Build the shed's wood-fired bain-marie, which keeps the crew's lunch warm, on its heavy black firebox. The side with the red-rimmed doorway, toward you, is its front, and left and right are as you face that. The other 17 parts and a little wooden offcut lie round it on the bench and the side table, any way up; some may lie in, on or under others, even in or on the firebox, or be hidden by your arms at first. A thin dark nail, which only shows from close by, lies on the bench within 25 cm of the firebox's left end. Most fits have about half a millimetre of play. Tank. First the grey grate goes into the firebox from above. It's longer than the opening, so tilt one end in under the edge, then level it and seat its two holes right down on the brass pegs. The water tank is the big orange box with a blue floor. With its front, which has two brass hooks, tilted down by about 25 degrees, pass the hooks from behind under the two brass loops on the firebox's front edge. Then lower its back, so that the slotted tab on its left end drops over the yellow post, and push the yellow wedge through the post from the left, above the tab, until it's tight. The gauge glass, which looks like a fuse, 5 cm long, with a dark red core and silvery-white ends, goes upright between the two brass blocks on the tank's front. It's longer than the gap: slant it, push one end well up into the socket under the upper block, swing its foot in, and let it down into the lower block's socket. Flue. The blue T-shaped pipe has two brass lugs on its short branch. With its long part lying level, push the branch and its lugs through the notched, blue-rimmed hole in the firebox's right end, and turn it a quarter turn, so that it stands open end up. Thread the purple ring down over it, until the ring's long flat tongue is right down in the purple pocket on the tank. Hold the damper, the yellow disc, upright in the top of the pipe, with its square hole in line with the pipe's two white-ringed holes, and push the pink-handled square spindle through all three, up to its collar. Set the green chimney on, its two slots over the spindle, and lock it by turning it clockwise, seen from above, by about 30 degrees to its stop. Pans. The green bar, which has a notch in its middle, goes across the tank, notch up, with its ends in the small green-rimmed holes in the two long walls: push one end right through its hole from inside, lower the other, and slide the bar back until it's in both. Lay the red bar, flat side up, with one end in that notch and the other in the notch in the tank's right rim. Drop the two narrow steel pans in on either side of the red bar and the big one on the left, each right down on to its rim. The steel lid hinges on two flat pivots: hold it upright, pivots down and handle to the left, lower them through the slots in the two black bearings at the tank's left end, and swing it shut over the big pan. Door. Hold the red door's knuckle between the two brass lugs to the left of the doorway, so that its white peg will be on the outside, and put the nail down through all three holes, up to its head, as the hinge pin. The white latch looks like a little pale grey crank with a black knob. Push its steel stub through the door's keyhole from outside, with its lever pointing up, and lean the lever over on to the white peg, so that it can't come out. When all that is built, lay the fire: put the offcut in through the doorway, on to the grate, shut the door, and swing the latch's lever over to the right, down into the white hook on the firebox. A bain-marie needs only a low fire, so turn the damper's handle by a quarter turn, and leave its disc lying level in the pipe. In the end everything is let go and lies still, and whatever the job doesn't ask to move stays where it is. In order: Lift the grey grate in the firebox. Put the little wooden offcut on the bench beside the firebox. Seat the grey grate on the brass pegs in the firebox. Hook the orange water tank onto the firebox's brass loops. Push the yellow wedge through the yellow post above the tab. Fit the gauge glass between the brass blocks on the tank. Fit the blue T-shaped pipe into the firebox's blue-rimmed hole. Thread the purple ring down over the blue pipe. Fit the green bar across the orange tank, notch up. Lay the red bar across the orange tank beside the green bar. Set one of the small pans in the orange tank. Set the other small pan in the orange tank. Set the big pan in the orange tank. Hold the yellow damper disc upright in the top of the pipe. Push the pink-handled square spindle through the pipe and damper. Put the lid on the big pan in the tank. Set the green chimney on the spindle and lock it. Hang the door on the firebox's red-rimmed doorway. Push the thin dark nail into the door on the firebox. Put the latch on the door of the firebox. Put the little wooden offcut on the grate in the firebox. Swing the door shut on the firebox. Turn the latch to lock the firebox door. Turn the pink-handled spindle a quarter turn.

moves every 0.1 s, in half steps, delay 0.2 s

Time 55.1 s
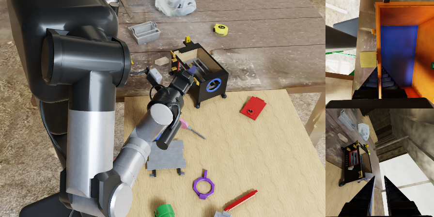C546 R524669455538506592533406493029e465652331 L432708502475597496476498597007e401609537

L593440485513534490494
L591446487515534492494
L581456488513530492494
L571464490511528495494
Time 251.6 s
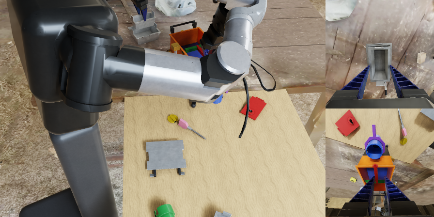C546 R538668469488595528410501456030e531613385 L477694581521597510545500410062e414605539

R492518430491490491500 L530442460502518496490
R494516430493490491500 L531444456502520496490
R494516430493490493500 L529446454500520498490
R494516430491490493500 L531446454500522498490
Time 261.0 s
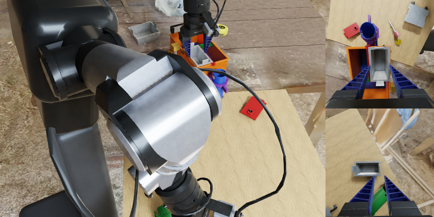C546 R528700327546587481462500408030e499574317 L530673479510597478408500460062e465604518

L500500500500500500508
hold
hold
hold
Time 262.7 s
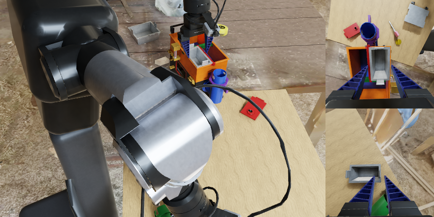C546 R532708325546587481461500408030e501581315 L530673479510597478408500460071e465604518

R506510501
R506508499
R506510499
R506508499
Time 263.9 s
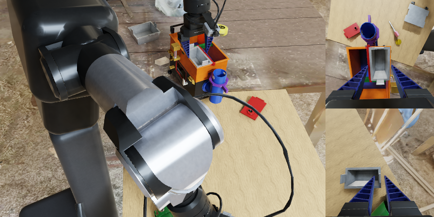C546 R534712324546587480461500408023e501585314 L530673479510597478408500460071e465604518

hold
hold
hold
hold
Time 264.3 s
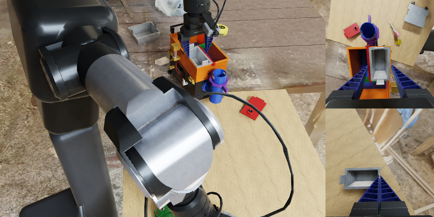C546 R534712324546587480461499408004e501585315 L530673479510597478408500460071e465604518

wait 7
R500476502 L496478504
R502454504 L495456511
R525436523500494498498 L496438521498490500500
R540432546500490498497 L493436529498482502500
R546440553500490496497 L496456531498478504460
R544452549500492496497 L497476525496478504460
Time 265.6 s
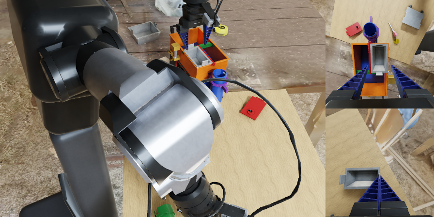C546 R536702328545587481463499407004e501577316 L529665482509597478411498455071e464600519

R542456547500492498498 L495484525496478504472
R531472527 L498490516498486502491
R531472527500496496497 L498490516498486502500
R534466536500494498497 L494488521498478504500
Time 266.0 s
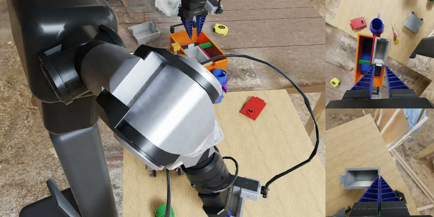C546 R542694337546587484468499405004e500572318 L528660487509597478418495443032e462597521

R546458551502490498497 L495484527498476504500
R529472527 L498490516498486502500
R530474529500496496497 L498492516498486502500
R533468538498494498497 L494492521496480504500
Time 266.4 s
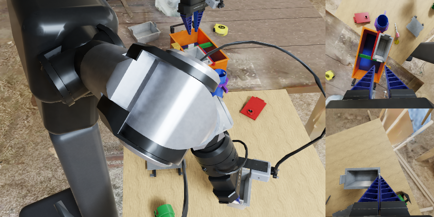C546 R548688347547587488474501403004e501571319 L526658491509597478427492432030e460596523

R543460553500492496497 L495490527496476504500
R530474529 L498494516498484502500
R526476533500496498497 L496496517498486502500e491486507
R527470543498492500497 L492496521498480504500e487484510
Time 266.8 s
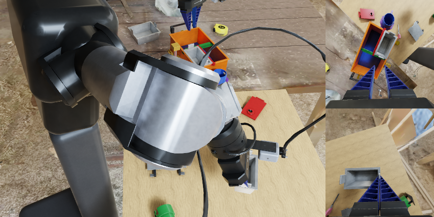C546 R554682355548587490479500402004e502573319 L525656495510597478437489423030e459595524

R537462558502490496497 L491496529500476504500
R524476531 L496498517498486502500
R520478534500496498497 L494500517498486504500
R521474546498494500497 L490502521499480506500
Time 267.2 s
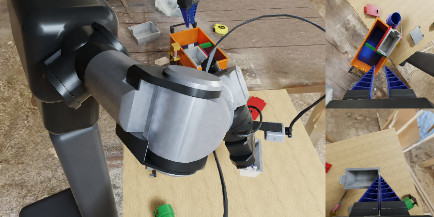C546 R558678364548587492484500401004e505577319 L524655499510597478448487416030e457593525

R530466563502492498497 L489502527499476506500
R522476536 L494502519498484502500
R518478536500496496497 L492506519498486502500
R516476550498492498497 L490506521498480504500
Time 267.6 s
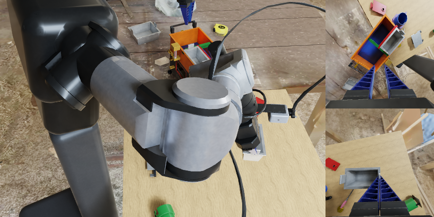C546 R561673373548587495489500401004e509584320 L523655502510597479459484410030e455592526

R518472566502490498497 L489506525499476506500
R516480536e520536518 L492504515498486504500
R512482537500496498497e523538523 L490506517498486504500
R512480551498494500497 L489506523498478504500
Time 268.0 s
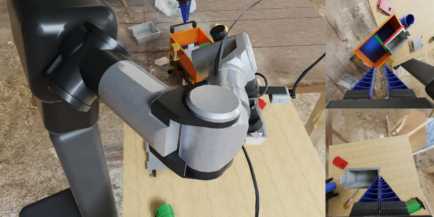C546 R564668385550587498496500400004e516593326 L521656507510597479473482405030e453592528

R516472567500490500497 L487508530498474504500e483490510
R512482537 L492506517498486502500
R510484537502496498497 L492504517500486504500
R508484551500494498497 L490504521498480504500
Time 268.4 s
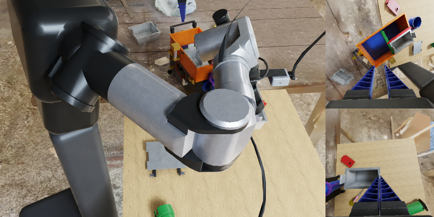C546 R565665396549587501502500400004e522600333 L519657511510597479487480403030e450592530

R510478565500492498497 L487506530498476504500
R508484537 L490506519498486504500
R508486537500496500497 L490508517498486504500
R506484552498494500497e521486546 L488510521498478504500
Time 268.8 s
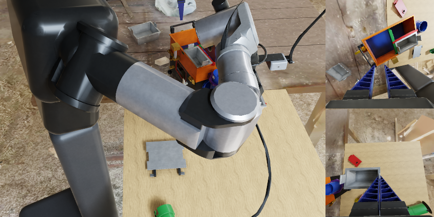C546 R566661407550587504508500400004e527603342 L517658515511597480501480402030e448591531

R506480566500492498497e523482556 L485512528500476504500
R506486538 L490508517500486504500
R502490538500496500497 L490508515498486504500
R500490552500492500497 L486508522498480504500
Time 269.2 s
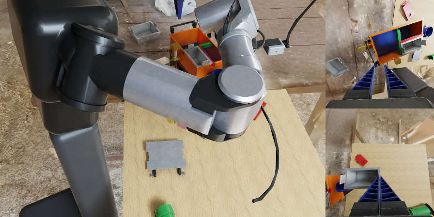C546 R566659417549587507513500401004e530602350 L515659519511598481514479403030e446592532

R498486567500490500497e515482557 L481510530498476504500
R502490536e508474533 L488508518500486502500
R500492538500498498497 L488510518500486504500
R494494553500494498497 L486510522498480504500
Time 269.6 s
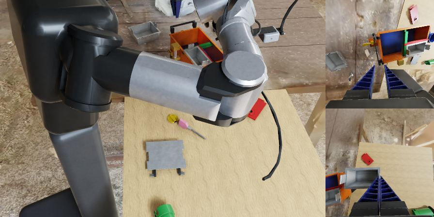C546 R565657429548587510520501402004e533601360 L512661523511598481528479406030e444592533

R490492568500492498497 L481512530499474506500
R498494534e504480534 L488508518500484504500
R494496535500496500497e502476530 L488508518500486502500
R490496550498494500497 L485510524500480504500
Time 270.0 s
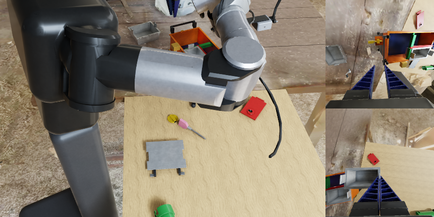C546 R563656440548587513524501403004e534600369 L510662527510598482540480411030e442592534

R482496567500492500497 L479514529499476506500
R492496537 L488510516498486502500
R492498535500496498497 L486510518500484502500
R486500550498494498497e493484547 L482512522500478504500
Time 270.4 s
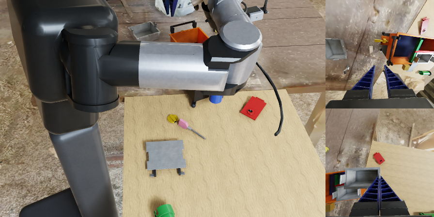C546 R559655451547587516530501405004e534597379 L507664532510598483552481417030e439592535

R479500565500492500497e490482555 L479514529501476506500
R494498535 L488508518500486504500
R492504535500498498497 L486510520500484502500
R486506550498494498497 L479514527500476504500
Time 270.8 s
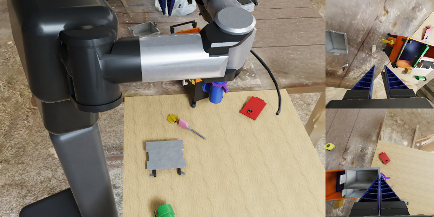C546 R555655462546587518535501406004e533595388 L504666536509598485564483425030e437592536

R481506559500492500497 L475516527501476506500
R492520537 L475516529498472504500
R499536522500500498497 L468520540501466506500
R503526506 L463524545501464508500
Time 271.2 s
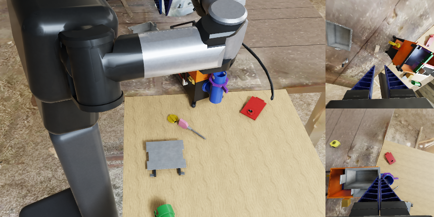C546 R551657472546587520540500408004e531596396 L501668540509599487576484437030e434592537

R504506498 L464524540501464506500
R507498495 L461524543501462506500
R508498497 L460524541501464506500
R508498497e502486498 L460526541503464506500
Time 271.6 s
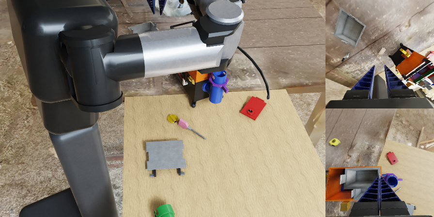C546 R550661474546587520541500409004e530598398 L494672549508599489590488459030e429593538

R508498497e502486498 L459526541503464506500
R509496495 L457530541503464506500e476516505
R507498495 L457532541503462506500e478518505
R505498495 L456534539501462506500
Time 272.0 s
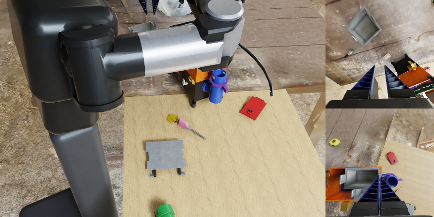C546 R550661475546587520541500409004e530596398 L486678557506600493598493484030e424594539

R505498495 L457536541503464506500
R506498497 L452540540503464506500
R506500497 L452542538503464506500
R505500495 L469526524502478504500
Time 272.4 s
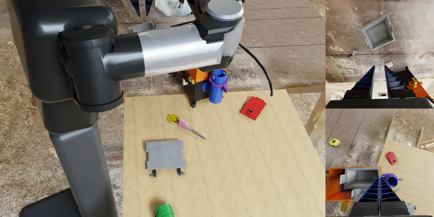C546 R550661474546586520541500409004e530596398 L477685565504600496599496511030e421596539

R505500495 L474522521502482502500
R506500497 L475524523502478502500
R506498497 L469526524502480504500
R505498495 L480520516502486502500
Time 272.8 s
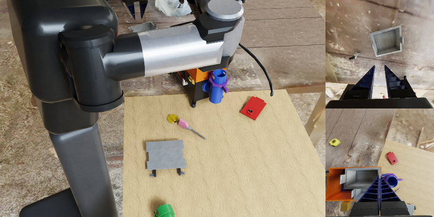C546 R550661474546586520541500409004e530596398 L471691570503600498596498529030e419598540

R505500495 L483516512500488502500
R506500497 L483514510500490502500
R505500495 L487514510500490502500
R505500495 L489512507500492502500
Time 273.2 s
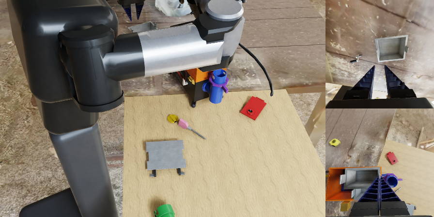C546 R550661474546586520541500409004e530596398 L467694574501600499592499539030e418599540

R505500495 L491510505500494502500
R507498495 L491510505500494500500
R508498497 L493510505500494500500
R504500498 L491508505500494502500
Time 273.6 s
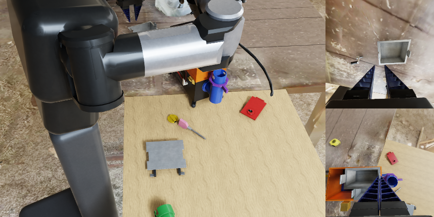C546 R550661474546586520541500409004e530596398 L465696575501600499590500543030e418600540

R504500498 L496504504
hold
hold
hold
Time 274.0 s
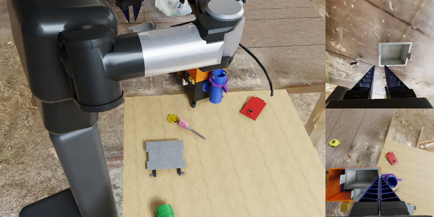C546 R551661474546586520540500409004e530596398 L464697576500600499589500546030e418601540

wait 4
R502506500502500496497
R500510500503502494497
R496510500
R498510502
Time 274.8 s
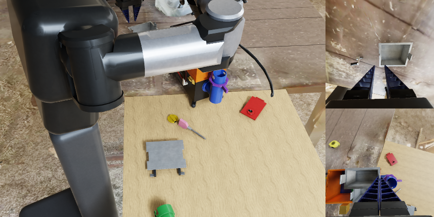C546 R551661474548585520539500408004e530597398 L464697576500600499589500546030e418601540

R498512502
R498512500
R498512502
R498514502
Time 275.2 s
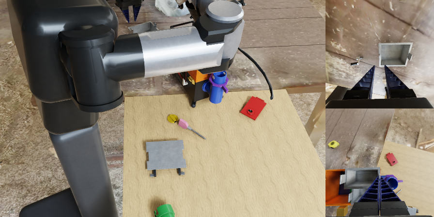C546 R551663474549585521539500408004e530598397 L464697576500600499589500546030e418601540

R498512500
R498512500
R498514502
R498514502
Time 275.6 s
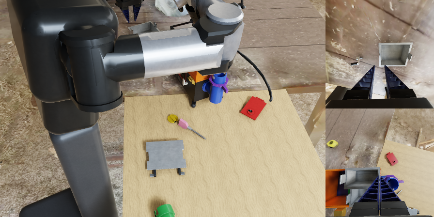C546 R551665474549585521539500408004e530599397 L464697576500600499589500546030e418601540

R498512502
R498512502
R498512500
R500512500
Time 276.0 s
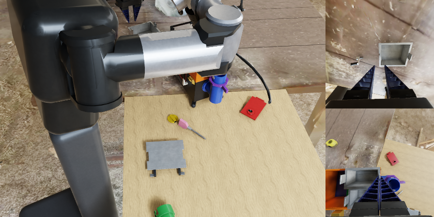C546 R551668474549585521539500408004e530600398 L464697576500600499589500546030e418601540

R500514500
R500510500
hold
hold
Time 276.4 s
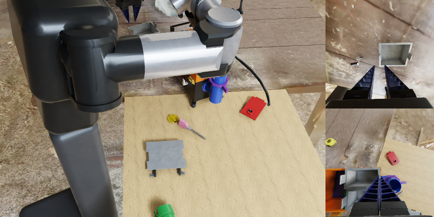C546 R551670474549585521539500408004e530601398 L464697576500600499589500546030e418601540

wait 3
R500502502
R500504502
R500506500
R500506500
R500506500
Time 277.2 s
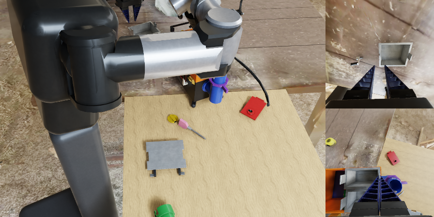C546 R551671474549585521539500408004e530602398 L464697576500600499589500546030e418601540

R500504500
R500504500
R502506500
R502506500
